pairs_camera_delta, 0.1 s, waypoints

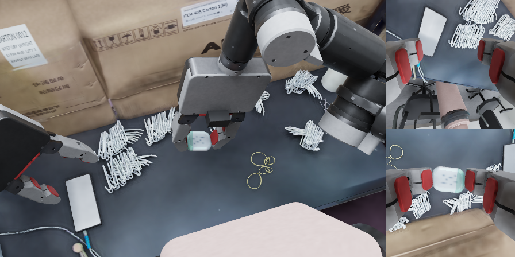R 12 32 772, -19 52 83, -97 3 -24, 55. L -274 107 770, 32 34 89, 70 -71 2, 106. Camera 897, 0 -40 -92

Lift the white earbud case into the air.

R: rotation rx=-0.3 ry=+0.1 rz=-0.4 grip=-1 | L: position x=+142 y=-40 z=+8 rotation rx=-6.6 ry=+7.4 rz=-21.7
